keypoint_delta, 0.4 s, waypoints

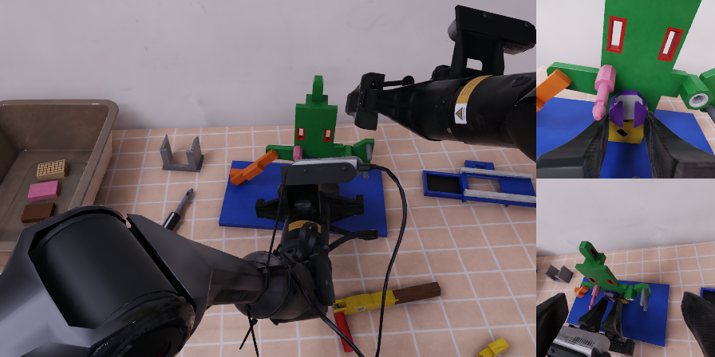R 139 320 404, -28 60 75, 95 28 13, 99. L 52 482 450, 14 25 96, 98 -15 -10, 31. Camera 543, -2 73 68, 100 3 0

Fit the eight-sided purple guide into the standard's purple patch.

R500500500496499499504501501 L504499500481507502502493500
